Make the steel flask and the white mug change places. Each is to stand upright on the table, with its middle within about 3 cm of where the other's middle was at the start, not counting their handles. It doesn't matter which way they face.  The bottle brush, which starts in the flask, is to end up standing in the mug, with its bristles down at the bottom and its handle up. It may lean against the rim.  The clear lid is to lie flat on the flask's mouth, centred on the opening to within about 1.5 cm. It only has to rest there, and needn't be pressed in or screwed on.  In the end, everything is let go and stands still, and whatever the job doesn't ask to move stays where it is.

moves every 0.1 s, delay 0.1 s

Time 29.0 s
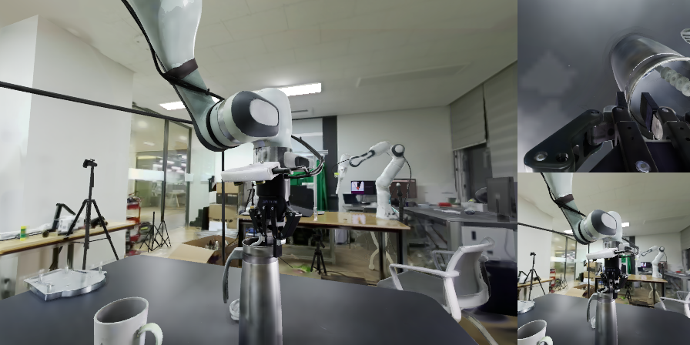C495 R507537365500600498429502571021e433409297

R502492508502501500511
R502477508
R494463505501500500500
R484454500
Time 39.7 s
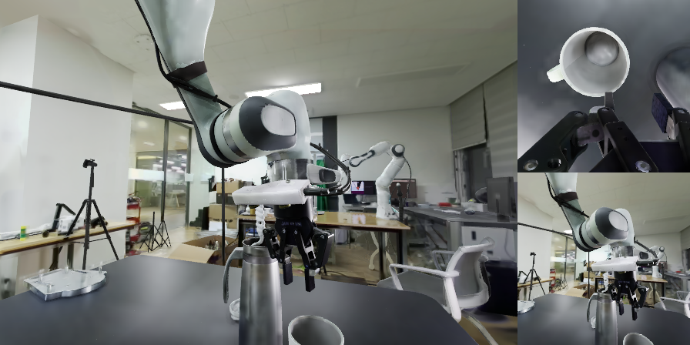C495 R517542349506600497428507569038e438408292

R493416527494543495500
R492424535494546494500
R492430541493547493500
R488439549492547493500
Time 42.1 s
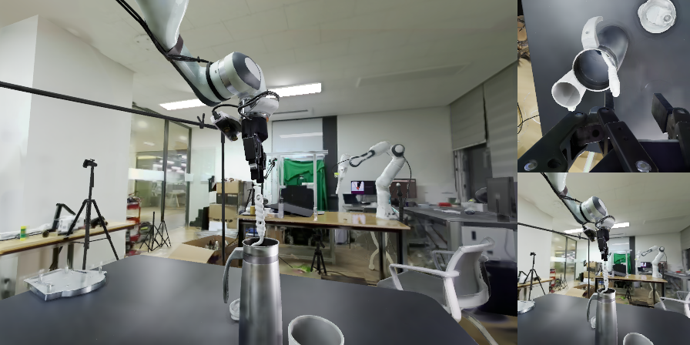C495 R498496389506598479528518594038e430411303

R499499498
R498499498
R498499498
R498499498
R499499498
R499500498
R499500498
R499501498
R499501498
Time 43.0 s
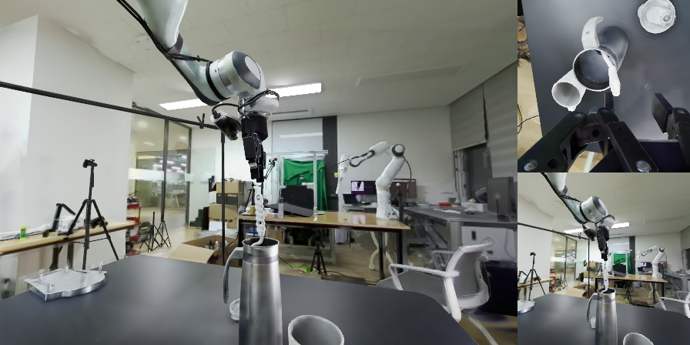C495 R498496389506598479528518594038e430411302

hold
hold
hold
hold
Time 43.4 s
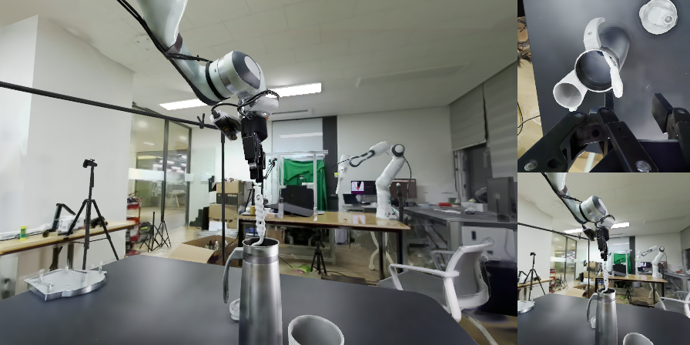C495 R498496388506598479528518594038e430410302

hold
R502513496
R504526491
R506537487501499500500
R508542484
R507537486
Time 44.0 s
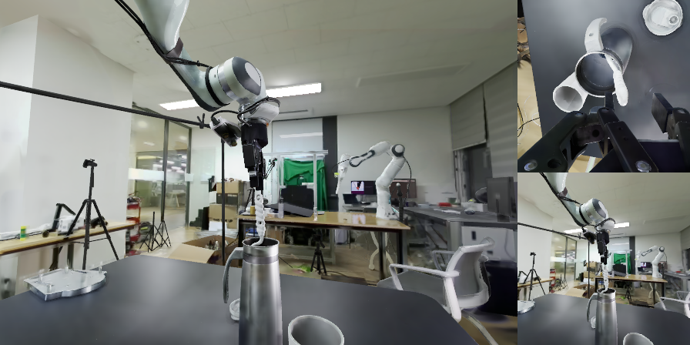C495 R498503386505598479529519594038e430410302

R506530490
R504519495502498500462
R504512498502498500462
R504505500502498500464
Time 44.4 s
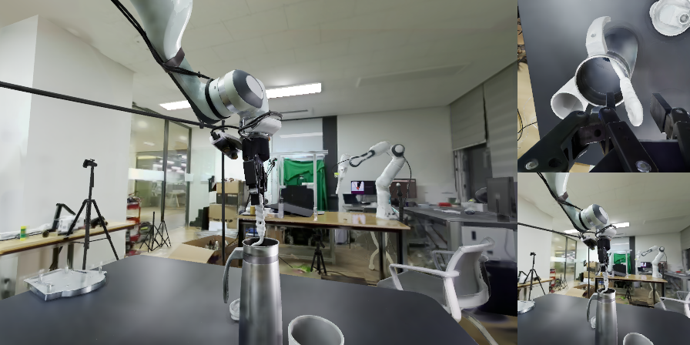C495 R498513382505598479529519594031e431410301

R504502501502498500473
R504500502501498500482
R504499502501498500487
R505487500502498500487
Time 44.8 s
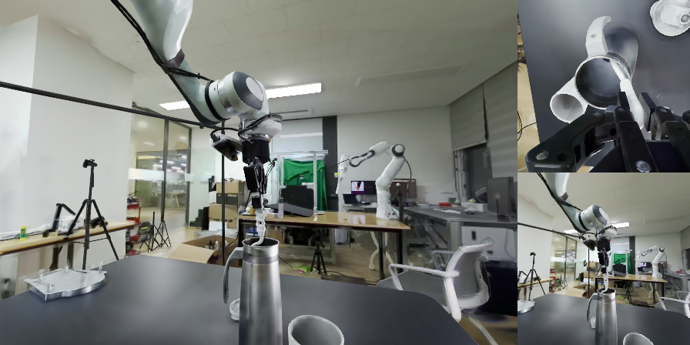C495 R498514382505598479529519594013e431410301

R506474498503498500487
R511451489508498502490
R514433480512498503490
R515419470515499505490
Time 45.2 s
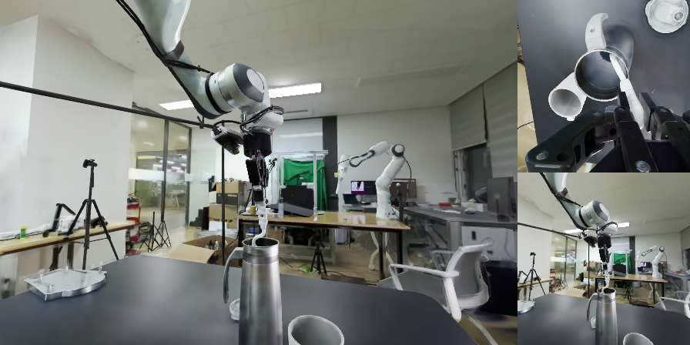C495 R500507382505599484528514595013e430408297

R513413463516499506490
R506410470512499505490
R501411480507498503490
R497411492503498502490
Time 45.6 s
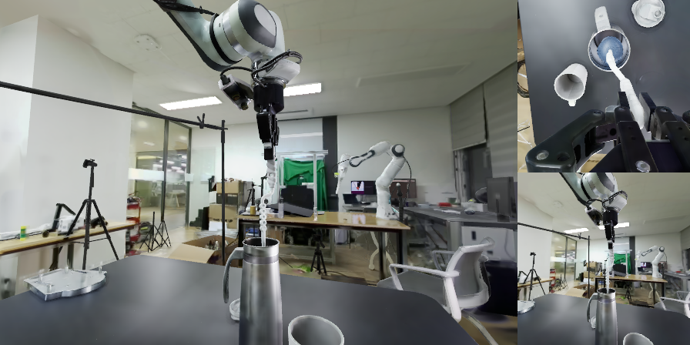C495 R505481373501600498528501596013e428402283

R498411501
R504418502
R508425501
R519449490
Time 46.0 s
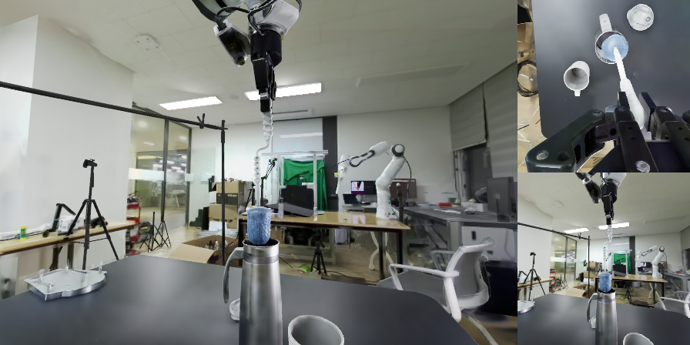C495 R503454369500600502528498596013e426401277

R528472481
R539506467497499501490
R545529456497500501490
R546549450497500501490
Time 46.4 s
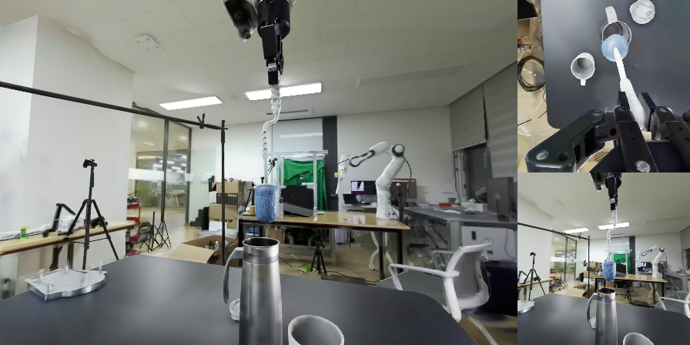C495 R509444361500600502527498596013e427401276

R545561448
R538567450
R532569453
R521559466499498498490
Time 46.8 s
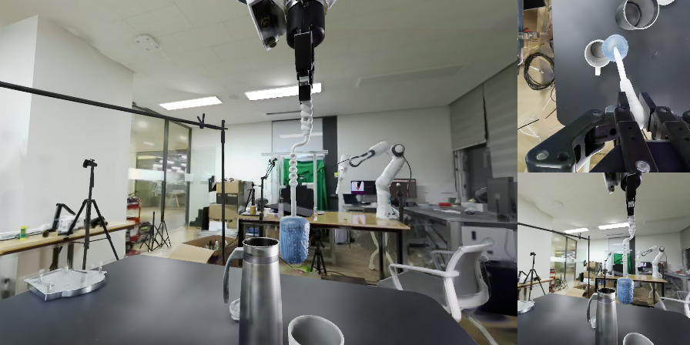C495 R522462346498600500529500596013e428401273

R513549477500497498490
R506529488500497497490
R504513494500498497490
R504502496499498497490
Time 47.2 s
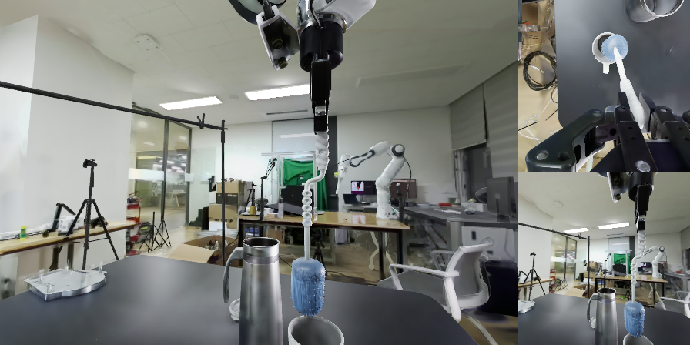C495 R525477340497600500528500596013e428401271

R505497496499498497490
R505496497499498497490
R505497498499498497490
R504498499
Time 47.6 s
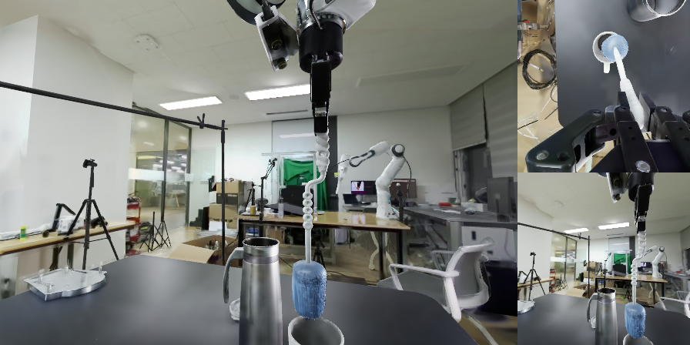C495 R526477339499600500528500596013e428400270

R503499500
hold
hold
hold
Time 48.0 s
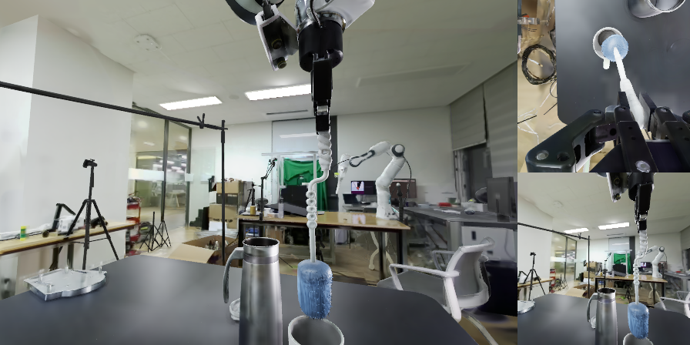C495 R526477339500600500526500596013e427400270

hold
hold
hold
hold
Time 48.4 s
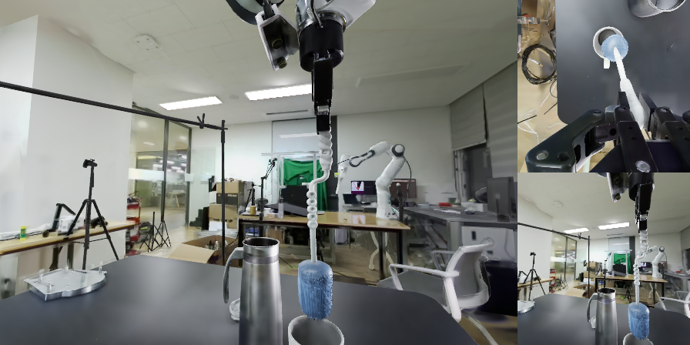C495 R526477338500600500526500596013e428400270

R500507496
R499513492
R499523491
R498530493
R502540493501500502490
R506549492502501504490
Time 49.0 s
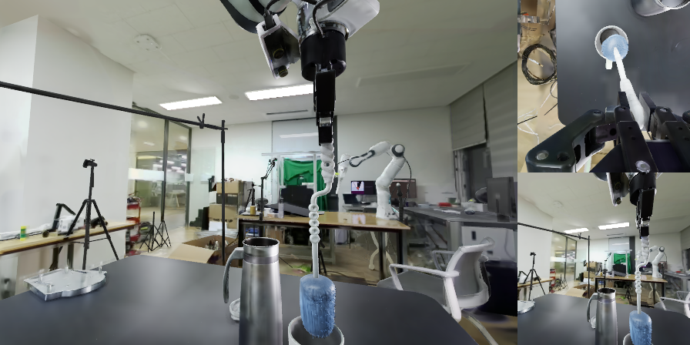C495 R527483337500600499526500596013e428401270

R519556487505501509490
R531560484508501514490
R536559484509501515490
R538556486507502513490
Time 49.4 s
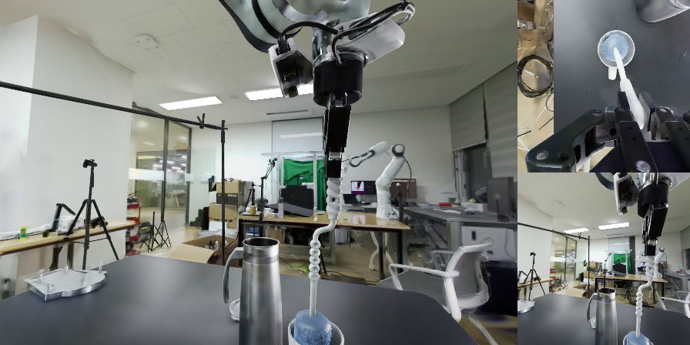C495 R529499332492600505526498597013e432402274

R530543495505501509490
R521531503502501505490
R513517508501500503490
R509507509
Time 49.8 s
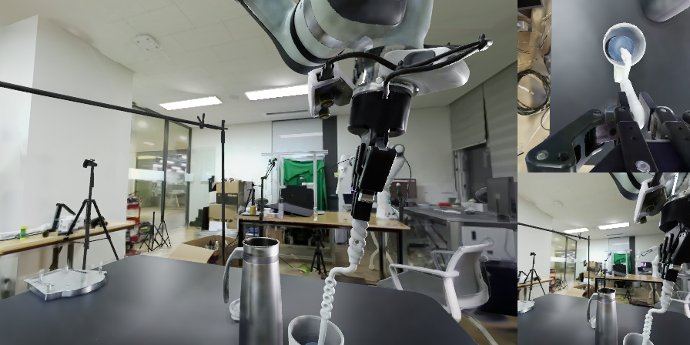C495 R536512327483598508527496596013e440406282

R508501508502501501527
R506501507502501501527
R505501506502501501526
R505501505501501501518
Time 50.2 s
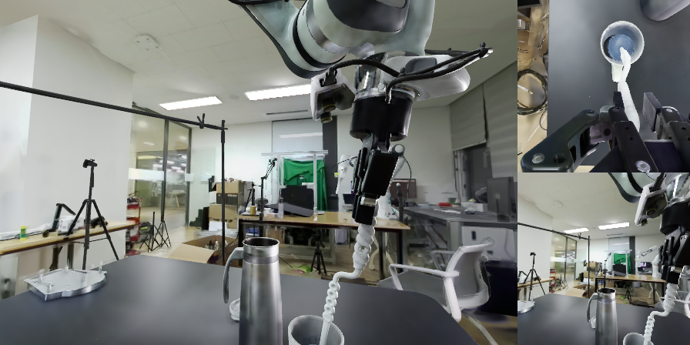C495 R537513329483598509527496596026e442406284

R505487502501501501510
R505472500
R502452499500498501500
R500439498500495500500
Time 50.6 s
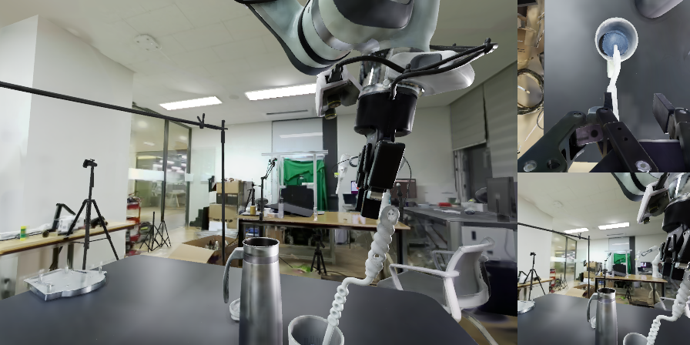C495 R539509330483598510527495596040e442407284

R490445504499492499496
R480456508498489498500
R465483520498482496500
R453506529497475495500
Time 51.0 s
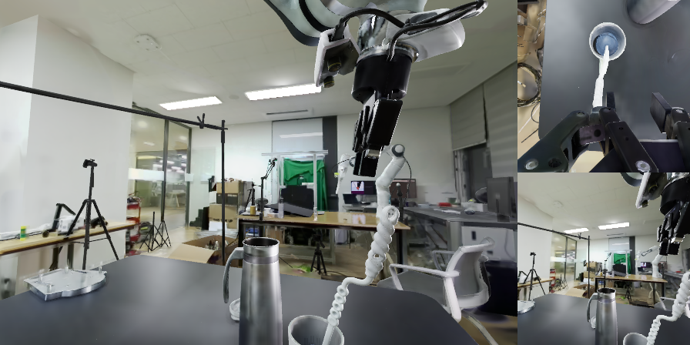C495 R539495333484598510519493598036e440406282

R444528536497468493500
R441542539497463490500
R441549537498461489500
R442551534499461489500
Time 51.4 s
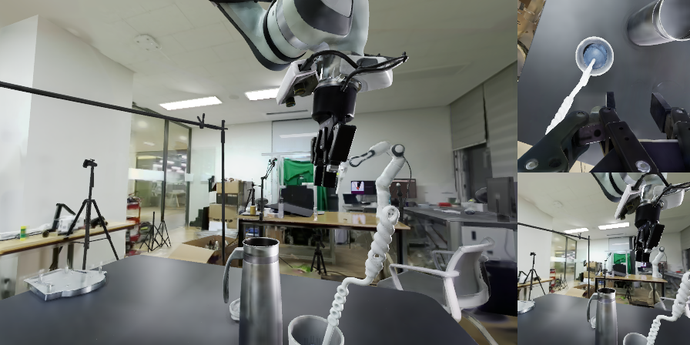C495 R526502347488599504488495599036e436404283

R446550529499464490500
R449548526500467491500
R460539518500475493500
R470532511500482494500
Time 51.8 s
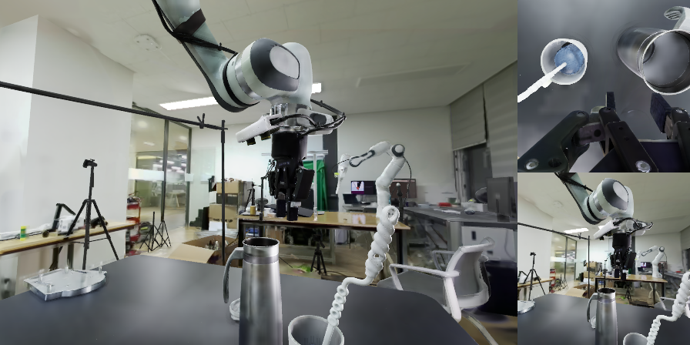C495 R511518360495600500454498589036e433404286

R483520502500489496500
R492510497499494497500
R497503494499497497500
R498499495499498497500
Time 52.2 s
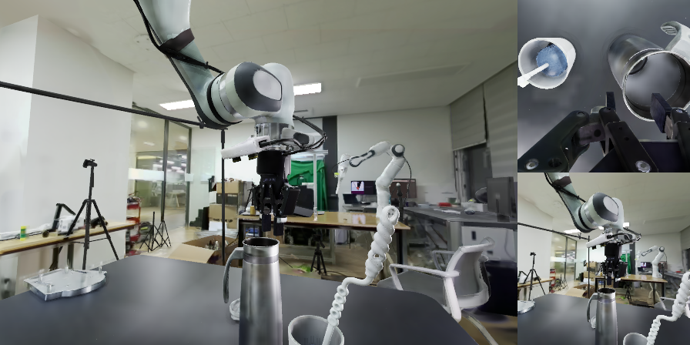C495 R506525363498600500445499583036e432405288

R497499495500498497500
R497499495500498498500
R496499495
R495498495
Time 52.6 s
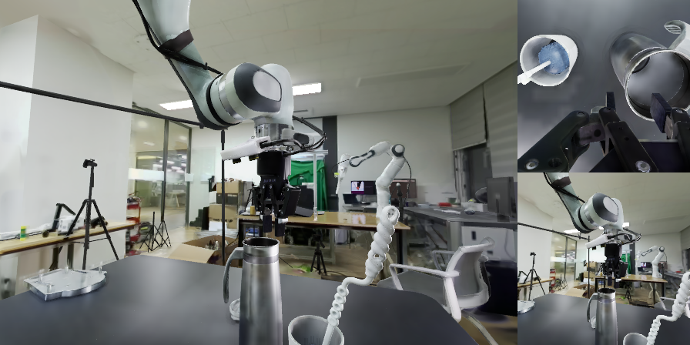C495 R506526363499600500444500583036e432405288

R496497496
R497496497
R499497498
R500498499
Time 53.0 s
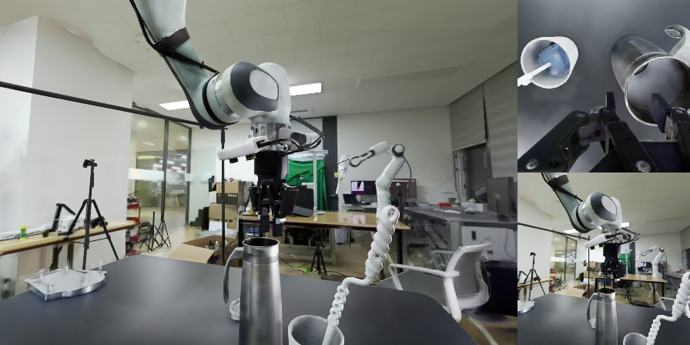C495 R505525362500600500443500582036e431404286

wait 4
R501501501
R501501501
R501501501
R501501501
R501501501
R503513502
R505525504
R505535504
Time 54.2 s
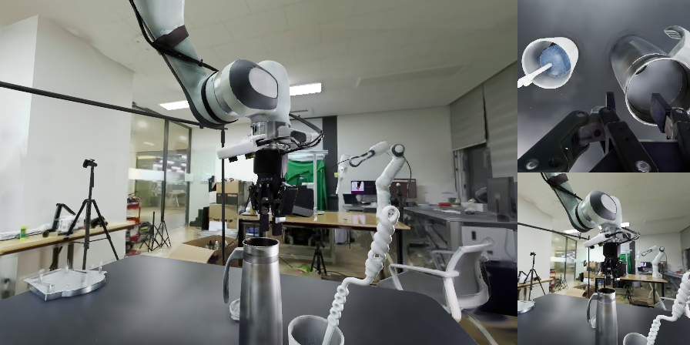C495 R505525362500600500443500582036e431404286

R504540504
R502535504
R500528504
R499518504501500501464
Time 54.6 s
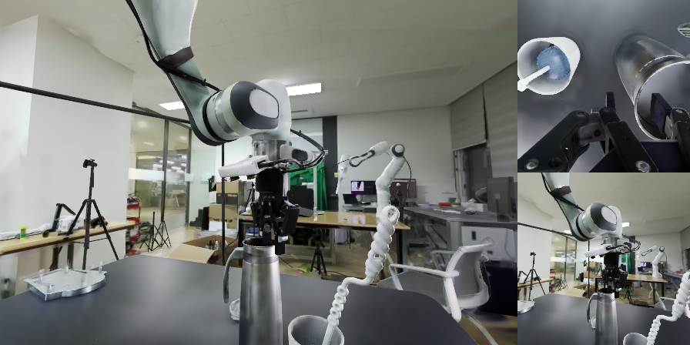C495 R506535362501600498443502582036e434406291

R498511505501499501464
R498505505502499501467
R498503505502499501476
R498502504502500501485
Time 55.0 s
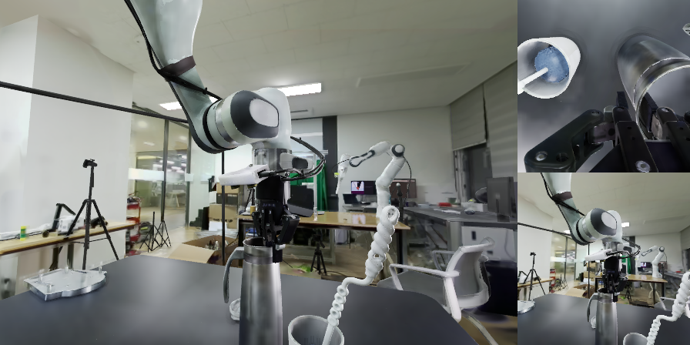C495 R507538362501600498443503582012e435408294

R498503503502500502492
R497495502502500502493
R496486501501499501493
R482481497501496501493
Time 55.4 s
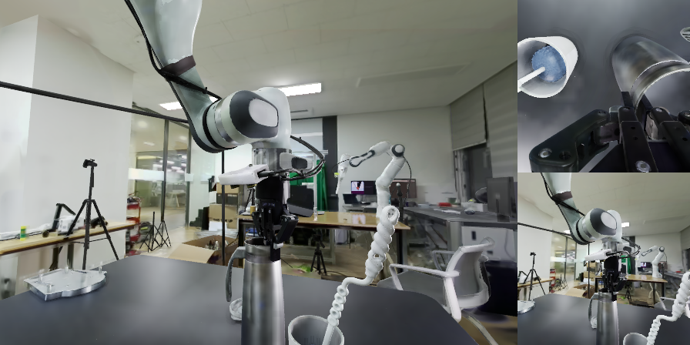C495 R506538363501600499443502582007e434407293

R467476493501493501493
R443474486501488501493
R425474479500483501493
R413476474501479501493
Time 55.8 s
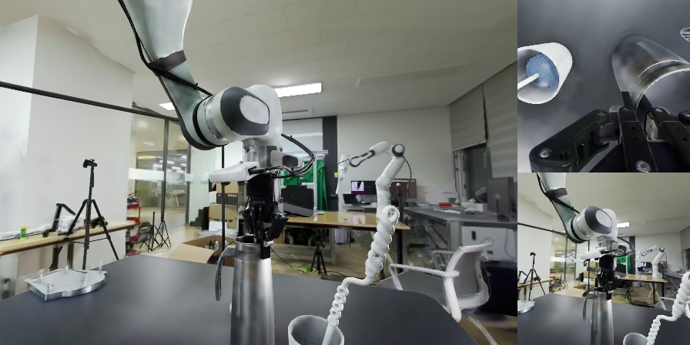C495 R498536362500600498438501579007e431405289

R409479471501476500493
R410482469502475500493
R413484470503475499493
R418487471503477499494
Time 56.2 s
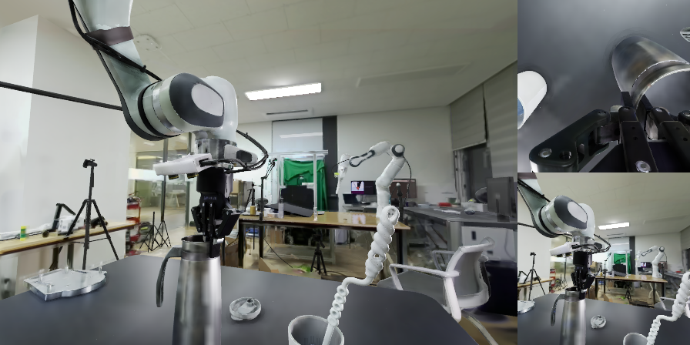C495 R472534356498600497422501563007e423401276

R422489473504480498494
R438492478504485498494
R453494483504489498494
R475492489503494498494
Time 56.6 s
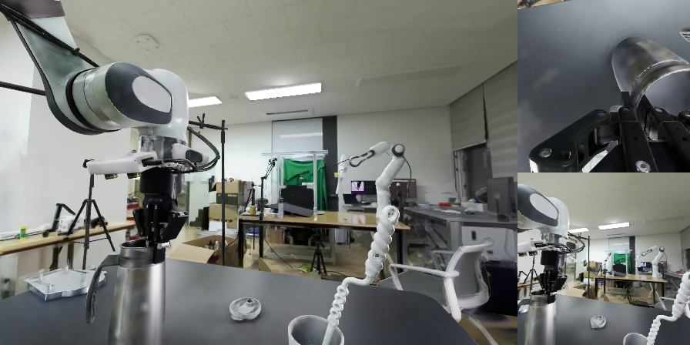C495 R449535349498600497411500546007e416399263

R489491495503497498494
R498489500503499498494
R501489502503500498494
R501489503503500498494
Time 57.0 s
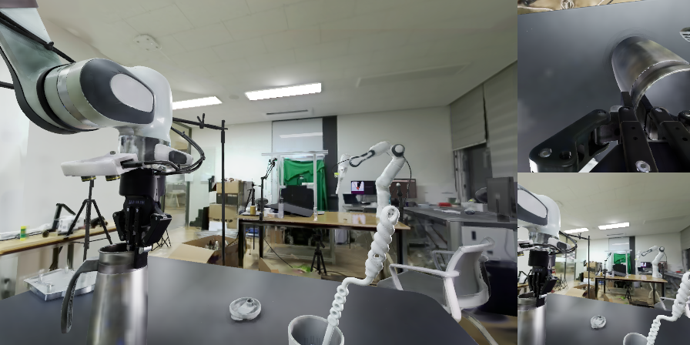C495 R444536347499600497410500543007e414399259

R501489502503500498494
R501490501
R501492500
R501495499
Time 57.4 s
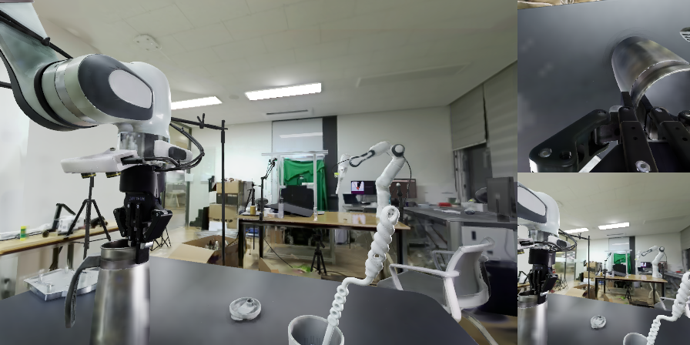C495 R444533348500600500409500542007e414399257

R501498498
R501501499
R501502499
R501502500
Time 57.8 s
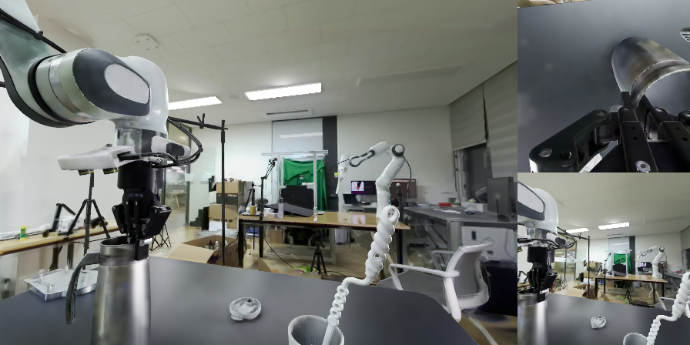C495 R444533347501600501409500542007e413400255

R502501500
R502501500
hold
hold
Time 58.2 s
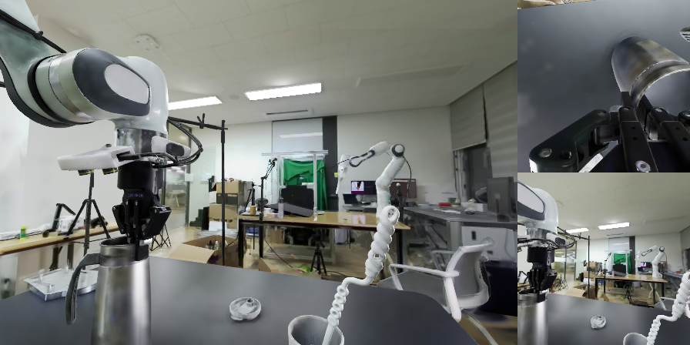C495 R444533347501600501410500543007e413400255

hold
hold
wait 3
R500500502
R500499502
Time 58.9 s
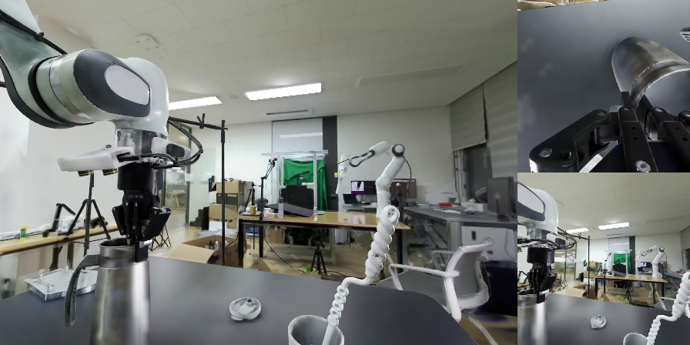C495 R444533347501600500410501543007e413399255

hold
hold
hold
hold
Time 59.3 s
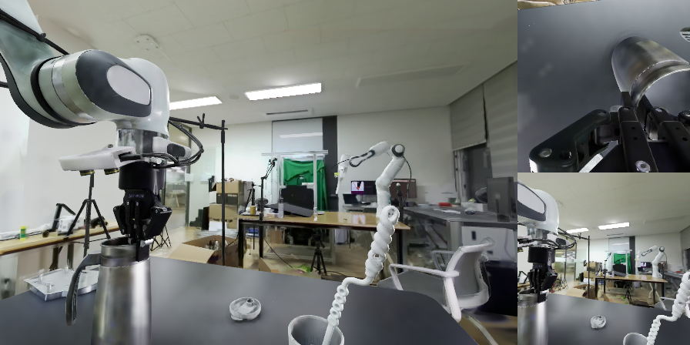C495 R445533347501600500410501543007e413399256

hold
R500506503
R500512506
R500515507
R500517507
R500514507
R499511506
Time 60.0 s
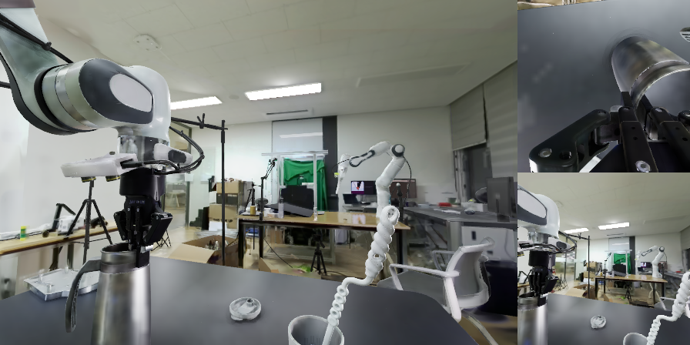C495 R445536348501600498410501543007e414399259

R499507505
R499505505
R498505504502500500529
R498505503502500500529
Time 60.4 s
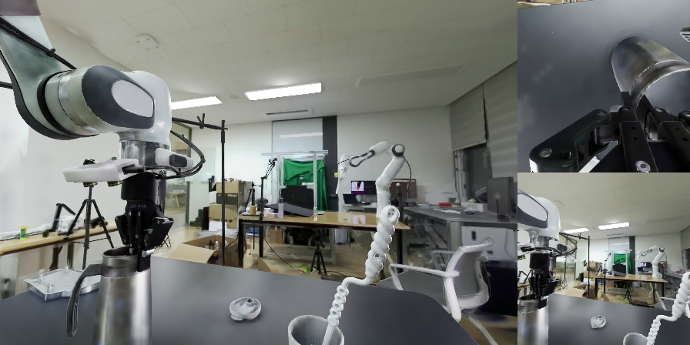C495 R445538348501600498410501543007e415399262

R498505503502500501528
R498505502502500501520
R498490502501500501511
R497474501
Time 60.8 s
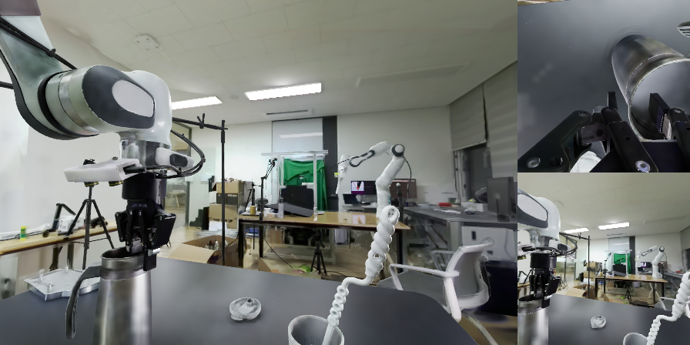C495 R445537349501600499410501543035e415399261

R502463507501500501490
R505456513501500501490
R516469530501500501490
R525486544
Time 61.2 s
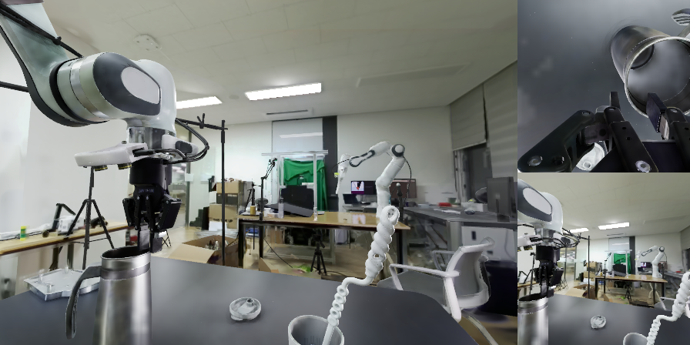C495 R447529353501600500410501543027e414399260

R534511556
R540533563496500503500
R543552567496499503500
R545564570497499502500
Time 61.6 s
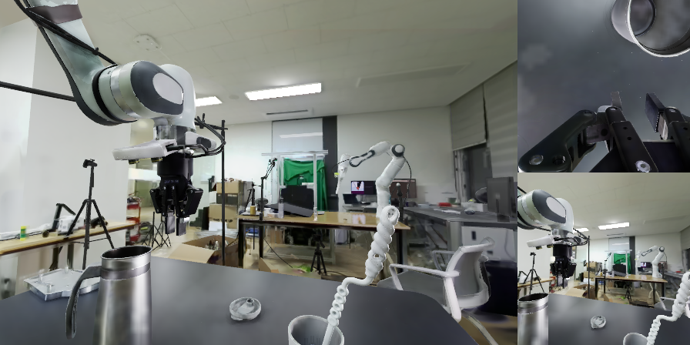C495 R455527368502600502410501544026e418400272

R544571569497499501500
R543573566498499501500
R541574564
R539575562
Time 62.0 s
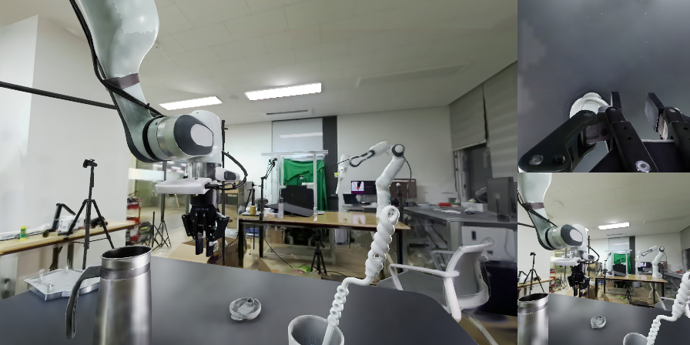C495 R466545386501600500410501544026e426409300

R536575558
R532575555
R526566545
R520555535
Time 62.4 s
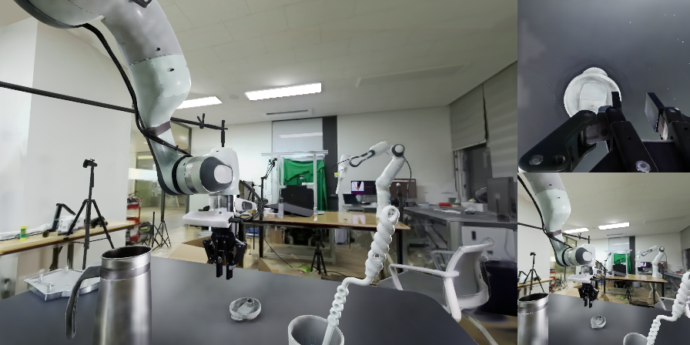C495 R476565401501600499410502544026e434425319

R513536523
R508519514
R504508508
R501502504
